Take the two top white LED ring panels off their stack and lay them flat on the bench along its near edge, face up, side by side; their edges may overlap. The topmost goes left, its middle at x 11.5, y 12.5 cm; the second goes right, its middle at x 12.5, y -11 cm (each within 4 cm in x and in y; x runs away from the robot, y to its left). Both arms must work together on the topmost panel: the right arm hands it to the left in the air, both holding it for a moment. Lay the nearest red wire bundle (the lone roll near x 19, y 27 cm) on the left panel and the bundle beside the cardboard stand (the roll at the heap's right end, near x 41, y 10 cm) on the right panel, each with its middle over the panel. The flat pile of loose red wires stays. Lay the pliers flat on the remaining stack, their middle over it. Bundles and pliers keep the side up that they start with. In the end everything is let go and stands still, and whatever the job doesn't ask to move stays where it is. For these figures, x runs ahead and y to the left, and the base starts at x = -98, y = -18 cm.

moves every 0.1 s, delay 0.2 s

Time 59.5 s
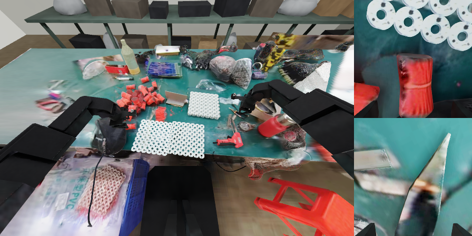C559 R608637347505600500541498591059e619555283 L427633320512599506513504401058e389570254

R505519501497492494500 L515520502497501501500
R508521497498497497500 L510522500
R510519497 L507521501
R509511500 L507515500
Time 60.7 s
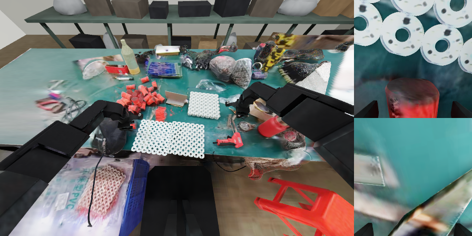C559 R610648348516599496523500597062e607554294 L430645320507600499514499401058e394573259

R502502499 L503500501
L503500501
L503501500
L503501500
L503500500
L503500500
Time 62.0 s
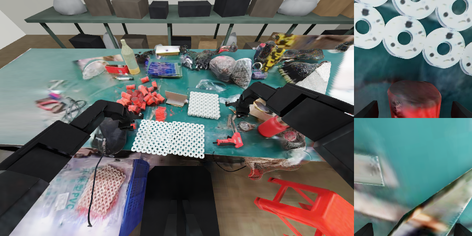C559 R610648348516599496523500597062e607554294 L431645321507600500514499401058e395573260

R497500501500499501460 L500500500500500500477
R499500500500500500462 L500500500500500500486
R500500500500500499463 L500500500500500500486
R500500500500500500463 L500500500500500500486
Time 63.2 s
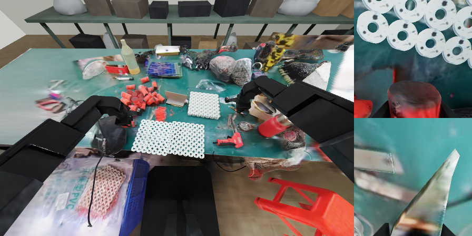C559 R606638349518598496523500597037e612553291 L432634320508600499515497401037e392570259

R505500497 L491493500
R505500497 L494496501
R505500497 L495497501
R505499498 L495496501
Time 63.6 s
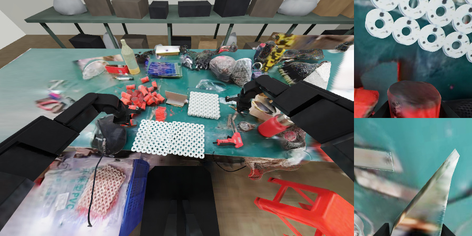C559 R606637349517599496522500597037e613553290 L432631320507600500514499401037e389566260

R505499499 L495497500
R503499500 L496498500
hold
hold
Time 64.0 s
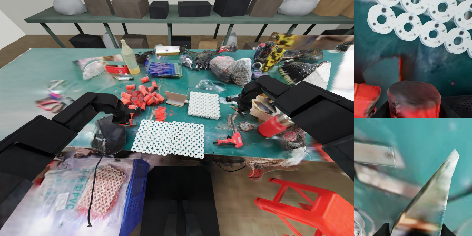C559 R607637348517598496523500597037e613553289 L431630321507600500514499401037e389566260

hold
R492497499 L505499498500499500490
R484495499 L510499497500498500490
R468495498 L519499493500498499490
R460493498 L525500490499497499490e500498503
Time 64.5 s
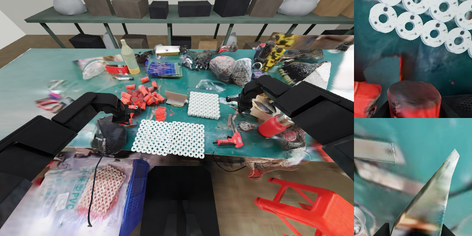C559 R606636348518598495523500597037e613554289 L431629321506600501516500401037e389565260

R445491499501498502490 L535501486499496499490e502499505
R434489500501497502490 L536501482499497501490
R422492505501496504490 L539498487501496499490
R421495508501496504490e472506520 L546503484500496497490
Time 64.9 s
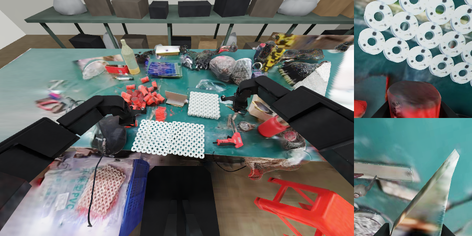C559 R595632346521598494526500597037e613558286 L440629318505600500524499403037e389566261

R427499513501497503490e465498527 L554512480499495497490e517516509
R437503517500495499490 L555514481499495497490e519514512
R437504523 L546516481499498500490
R443508524 L547515488500496498490
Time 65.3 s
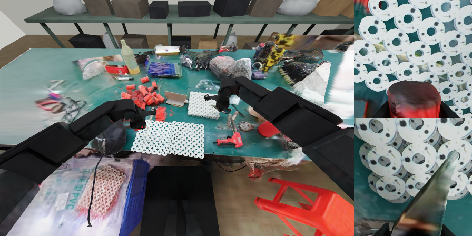C559 R569632348517598495524501597037e603562292 L454631313505600501535499406037e394571262

R466520513 L535524488499498497490
R486528506 L521533488e512508506
R499523500498501498490e483495509 L506527493e504498508
R503515499498502497490e489494507 L498519497498500503490
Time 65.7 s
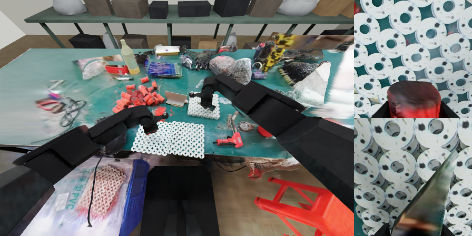C559 R549637355515599497521500598037e587562300 L469636310508600503539500408037e400577264

R499505503 L498508504
R495501505 L499508503
R492500504 L500506502e501497505
R492499503 L500505500e500497504
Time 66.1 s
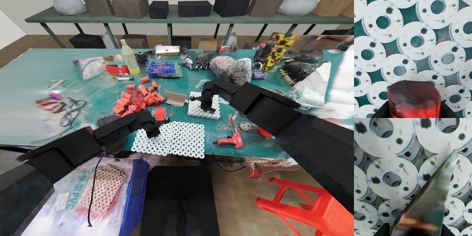C559 R552643354517598495524501597037e584561302 L469642308507600501538499408037e401576266

R493499502 L500502500
R493499502 L498502500
R493499502 L498502501
R494499502 L499502501
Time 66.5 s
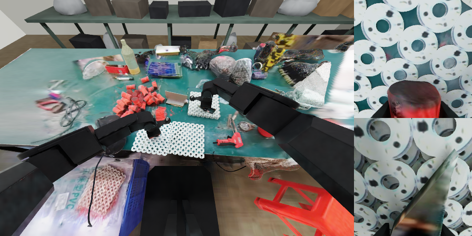C559 R552643355517598495524501597037e583561302 L470643308506600502538499408037e402576267

R497499501 L498502500
R501499501
hold
hold
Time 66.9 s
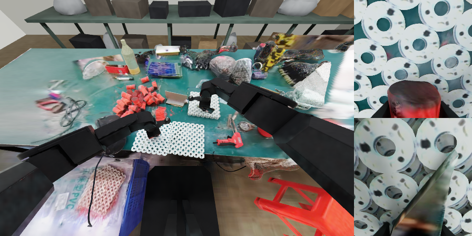C559 R550643355517598495523501597037e582561303 L470644308506600502538499408037e402576267

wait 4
R501500500500500500522 L500500500500500500522
R501500500500500500522 L500500500500500500522
R501500500500500500521 L500500500500500500518
R501501500500500500505
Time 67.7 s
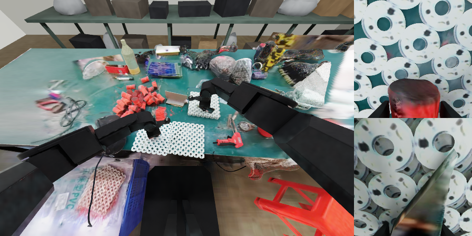C559 R550643355517598495523501597045e582561303 L469644308506600502539499408047e402576267

hold
hold
hold
R499485500 L500481500
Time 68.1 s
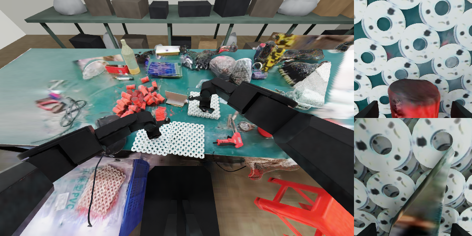C559 R550643355517598495523501597057e582560303 L469644308506600502539499408057e401575267

R497470500 L499462499
R492462501502499504500 L501454510504496498500
R495461500502499503500 L505457519506491497500e492482511
R500468487502499502500 L508472525506483496500e500489513
R501474476502499503500e537492487 L506482531508479497500
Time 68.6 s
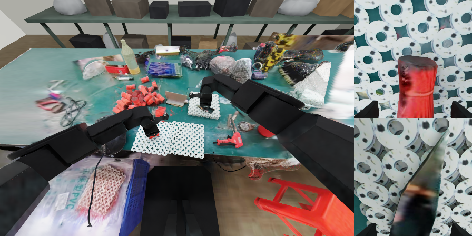C559 R550633354519598494523502597057e587559301 L468633309506600501546498411057e399573267

R502482469501498504500e538490486 L508490531507476496500
R509490467501496498500 L514492531506475495500
R500491475 L518495529505476495500e521508515
R496495479499497502500e514489497 L514497530505475495500e521505518
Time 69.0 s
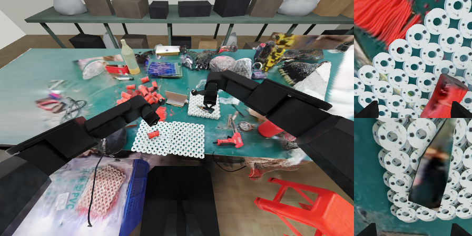C559 R553623348518598496525499597057e598556298 L468625323506599514573505431058e400571271

R498500486e508486502 L509497533506476497500
R503499495 L514496535507476496500
R501495501 L516498534506475495500
R499498498 L514498535505474495500e533506520
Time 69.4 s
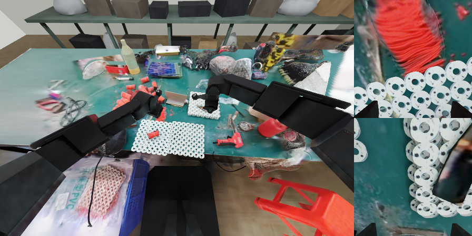C559 R552623341518598495523501597057e603553297 L470625334504597523593505464058e408575275

R499500497e501482507 L511499536506474496500e533503521
R499500497e501477509 L510499537506475497500
R506496501501498497500 L513506533505475496500
R502498500 L514508533505474496500
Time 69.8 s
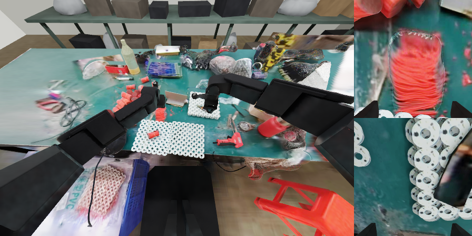C559 R552622340516599495523501597057e603550298 L472624348498594533600501503058e420578281

R498501499 L511510533505473496500
R499502498e497479509 L511510535505474496500
Re496475511 L510511529503477496500
R506497502501498497500 L510511523501480496500
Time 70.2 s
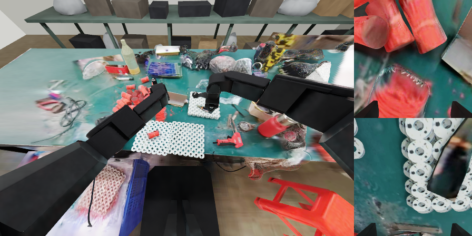C559 R552621341516599496523501597057e603546300 L474628362488591540592495540058e436582286

R500497503 L507509516500485497500
L508507510500489497500
Re496484507 L507503505500495498500
Re496485507 L508501500
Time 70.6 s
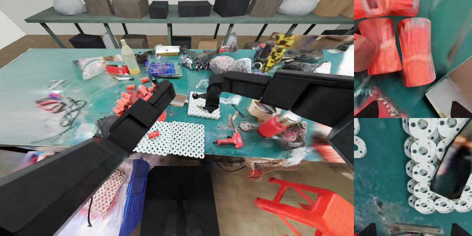C559 R553621341518598496522500598057e602542302 L475631371480590540578490561058e451582289

R503498502 L507497501
L507496502
L507496502
L507497502
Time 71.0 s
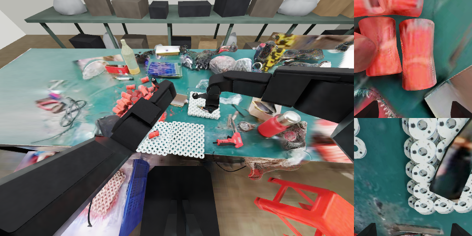C559 R553621341518598496522500598057e602539303 L475633371480590539576490564058e454582290

L507497501
L506499500
L503499500
hold
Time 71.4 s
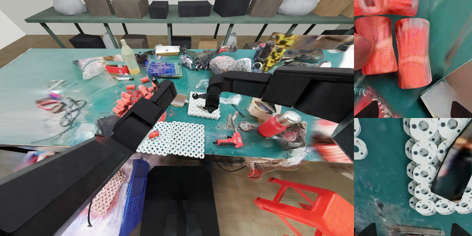C559 R553622341517598496522500598057e602539303 L476632371481590539576489564058e454581290

hold
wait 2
L500504503500499500500
L500509505500498500500
L500518505499496499500
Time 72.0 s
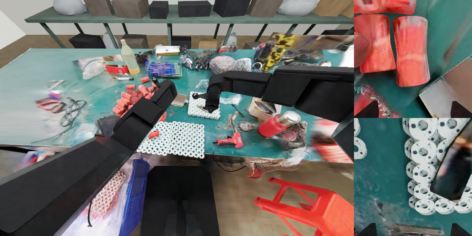C559 R553622341517598496522500598057e601538303 L477632372480590539576489564058e455581290

L498523506498494500500
L495528505497496500500
L494529505497498500500
L491525501497498500500
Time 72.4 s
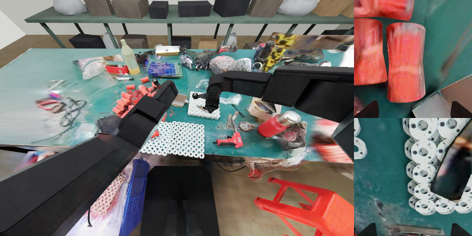C559 R553621341517598496522500598057e601538303 L477637376479589540573487567058e459579292

L492520498496499500500
L496512498
L497507496
L499503498499500500464
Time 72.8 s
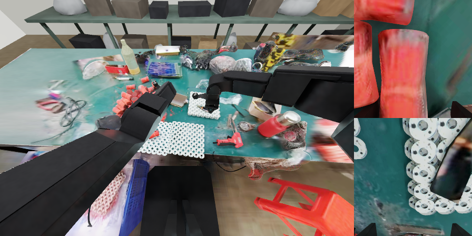C559 R553621341517598496522500598057e601538303 L475644378479590539573488568058e462576295

L500502499500500500464
L500502498500500501478
L500502498499500500489
L500502499499500500489e499498502
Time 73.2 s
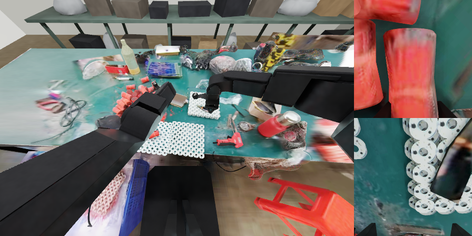C559 R553621341517598496522500598057e601538303 L474645378479590538572488568034e462575296

L500502499500500500489
L501490495
L503476491
L504467495503501501490
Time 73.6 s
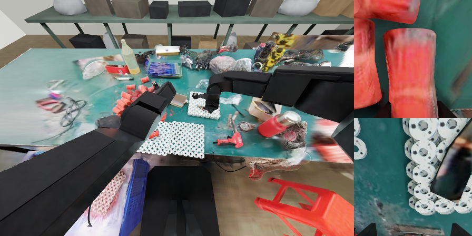C559 R553621341517598496522500598057e601538303 L475644377479591536572489569034e462575296

L497462499504501502490
L494466500504500502490
L496469501505501501490
L498478500503501501490e486496503
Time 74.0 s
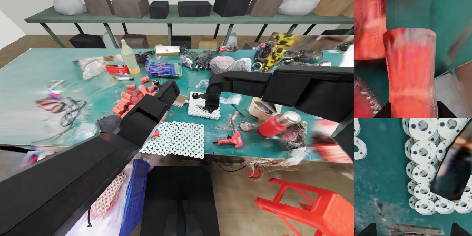C559 R553621341517598496522500598057e601538303 L479635372480592534572490569034e460579293

L495485501503500502490e487496503
L492492502
L492494504
L492496503
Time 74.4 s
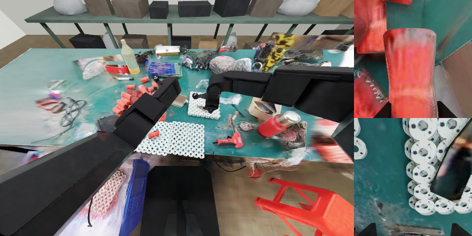C559 R553621341517598496522500598057e601538303 L480629370480591536572489568034e457578293

L492496503
L492496503
L491496503
L493497503
L496498502
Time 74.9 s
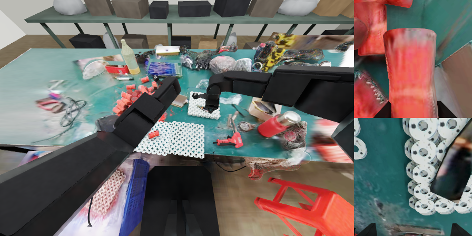C559 R553621341517598496522500598057e601538303 L480628371480591536572489568034e456578293

L500498501
L500498501
hold
hold
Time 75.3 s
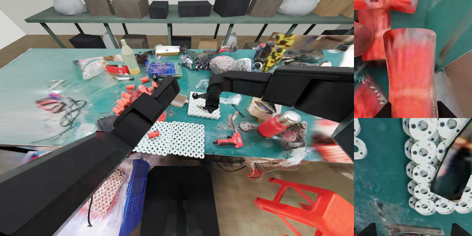C559 R553621341517598496522500598057e601538303 L478628371479591537572489568034e455578293

hold
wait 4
L503500492500505500490
L505499484500509500490
L505499473501514501490
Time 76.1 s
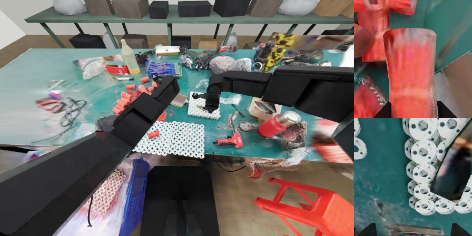C559 R553621341517598496522500598057e601538303 L478627371479591537572489568034e455578293

L509505460500518500490
L514502449501524500490
L518497443501528500490
L523497441502530499490e466516468
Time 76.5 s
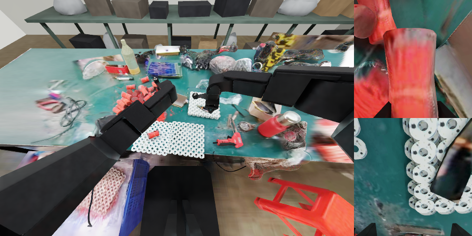C559 R553621341517598496522500598057e601538303 L480626363486591540583489555034e445581289

L526499441501529499490e473516468
L531507438498527497490
L530506443500527499490
L531508446500525499490
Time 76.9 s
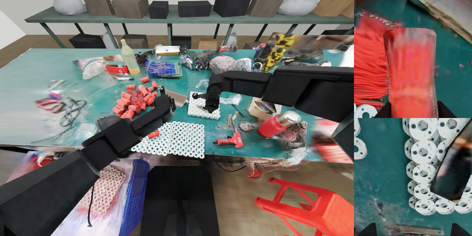C559 R553621341517598496522500598057e601538303 L489626339504590542598489514034e430587277

L535512446500525499490
L537514445499524499490
L535515445498523500490
L533516450499522500490
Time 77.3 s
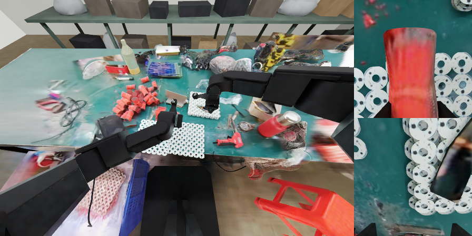C559 R553621341517598496522500598057e601538303 L502629319519590539597489478034e426589271

L531517454499521499490e508511486
L520524469499512499490e507512483
L511530483498504499490
L505526493
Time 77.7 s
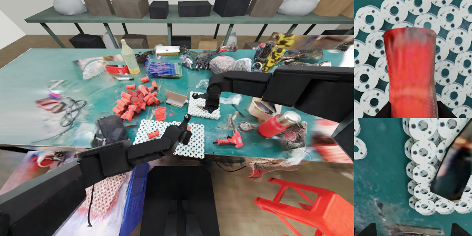C559 R553621341517598496522500598057e601538303 L514635301530590532586489450034e427592268

L503520495
L506512495
L507509494
L507506495
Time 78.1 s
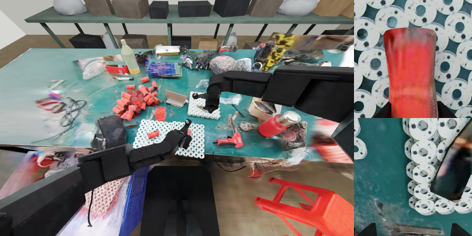C559 R553621341517598496522500598057e601538303 L514642300531590531585489448034e427594265

L507504495
L508503495
L508503495
L506502496
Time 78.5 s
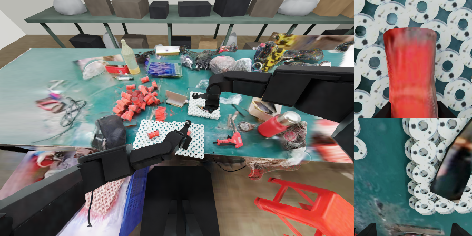C559 R553621341517598496522500598057e601538303 L514643299530590531585489448034e427594264

L502501498
hold
hold
hold
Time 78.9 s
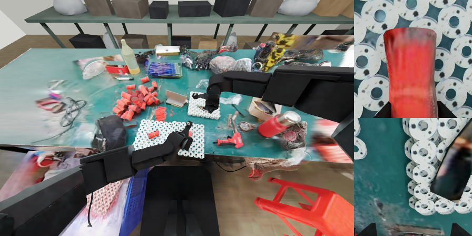C559 R553621341517598496522500598057e601538303 L516644298531590530584488448034e429595264

L500500500500500500522
L500500500500500500522
L500500500500500500517
hold
hold
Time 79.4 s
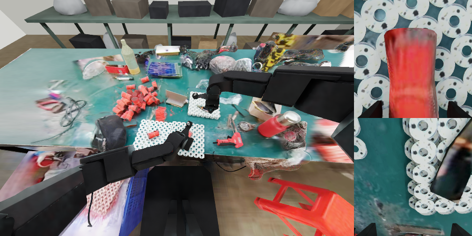C559 R553621341517598496522500598057e601538303 L515644298531590530584488448053e429595263

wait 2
L498482498
L495464496
L491452496503501498500
L482453496504502498500
